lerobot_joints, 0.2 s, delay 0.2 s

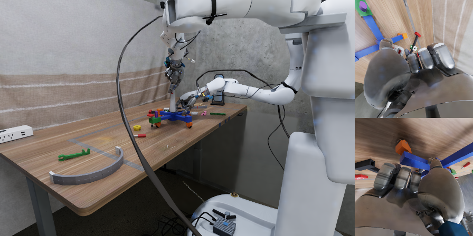R joints -59 -9 -15 -110 -60 -13 37, 547 -40 48, 10 44 -89, -98 21 0, 24, tips -48 -146 233, -46 -178 233, -20 -142 134, 1 -143 131, 21 -149 123. L joints -28 50 92 -105 50 -25 -21, 578 29 190, 56 26 -79, 41 -91 -1, 46, tips -70 138 220, -69 195 221, -32 149 122, -11 151 120, 9 157 112. Camera -16 916 329, 50 -82 -27, -85 -52 0
{"right_j1.pos": -59.1, "right_j2.pos": -9.1, "right_j3.pos": -14.6, "right_j4.pos": -110.1, "right_j5.pos": -59.8, "right_j6.pos": -13.2, "right_j7.pos": 36.9, "right_grip.pos": 25, "right_thumb_x.pos": -47.9, "right_thumb_y.pos": -145.7, "right_thumb_z.pos": 232.5, "right_index_x.pos": -46.3, "right_index_y.pos": -178.0, "right_index_z.pos": 233.1, "right_middle_x.pos": -19.9, "right_middle_y.pos": -142.3, "right_middle_z.pos": 134.2, "right_ring_x.pos": 1.1, "right_ring_y.pos": -142.9, "right_ring_z.pos": 130.8, "right_little_x.pos": 20.9, "right_little_y.pos": -148.7, "right_little_z.pos": 123.5, "left_j1.pos": -28.2, "left_j2.pos": 49.6, "left_j3.pos": 91.6, "left_j4.pos": -105.4, "left_j5.pos": 50.2, "left_j6.pos": -25.1, "left_j7.pos": -20.9, "left_grip.pos": 48, "left_thumb_x.pos": -69.5, "left_thumb_y.pos": 137.7, "left_thumb_z.pos": 220.1, "left_index_x.pos": -68.9, "left_index_y.pos": 194.9, "left_index_z.pos": 220.8, "left_middle_x.pos": -31.6, "left_middle_y.pos": 148.8, "left_middle_z.pos": 122.2, "left_ring_x.pos": -10.7, "left_ring_y.pos": 150.6, "left_ring_z.pos": 119.7, "left_little_x.pos": 9.0, "left_little_y.pos": 156.5, "left_little_z.pos": 112.4}

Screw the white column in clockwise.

{"right_j1.pos": -59.1, "right_j2.pos": -9.1, "right_j3.pos": -14.6, "right_j4.pos": -110.1, "right_j5.pos": -59.8, "right_j6.pos": -13.2, "right_j7.pos": 36.9, "right_grip.pos": 0, "right_thumb_x.pos": -47.8, "right_thumb_y.pos": -145.2, "right_thumb_z.pos": 232.7, "right_index_x.pos": -46.1, "right_index_y.pos": -177.5, "right_index_z.pos": 233.0, "right_middle_x.pos": -19.9, "right_middle_y.pos": -142.3, "right_middle_z.pos": 134.1, "right_ring_x.pos": 1.1, "right_ring_y.pos": -142.9, "right_ring_z.pos": 130.8, "right_little_x.pos": 20.9, "right_little_y.pos": -148.7, "right_little_z.pos": 123.5, "left_j1.pos": -19.4, "left_j2.pos": 39.7, "left_j3.pos": 89.4, "left_j4.pos": -118.3, "left_j5.pos": 52.8, "left_j6.pos": 20.9, "left_j7.pos": -61.4, "left_grip.pos": 51, "left_thumb_x.pos": -69.5, "left_thumb_y.pos": 137.9, "left_thumb_z.pos": 220.1, "left_index_x.pos": -68.8, "left_index_y.pos": 194.7, "left_index_z.pos": 220.8, "left_middle_x.pos": -31.6, "left_middle_y.pos": 148.8, "left_middle_z.pos": 122.2, "left_ring_x.pos": -10.7, "left_ring_y.pos": 150.6, "left_ring_z.pos": 119.7, "left_little_x.pos": 9.0, "left_little_y.pos": 156.5, "left_little_z.pos": 112.4}
